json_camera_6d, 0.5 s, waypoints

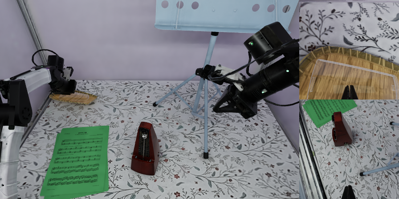R 182 24 524, -56 46 69, 39 -59 70, 0. L -397 -40 1002, 2 25 97, 100 2 -3, 0. Camera 671, -1 -76 -65
{"right": {"position": [0.182, 0.024, 0.524], "rotation": [-0.734, -0.662, -0.151, 0.390, -0.593, 0.704], "gripper": 0.000}, "left": {"position": [-0.397, -0.040, 1.002], "rotation": [0.032, -0.967, 0.254, 0.999, 0.025, -0.032], "gripper": 0.000}}

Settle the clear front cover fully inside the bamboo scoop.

{"right": {"position": [0.181, 0.024, 0.524], "rotation": [-0.735, -0.661, -0.151, 0.390, -0.594, 0.704], "gripper": 0.000}, "left": {"position": [-0.396, -0.038, 1.008], "rotation": [0.035, -0.968, 0.248, 0.999, 0.025, -0.043], "gripper": 0.000}}
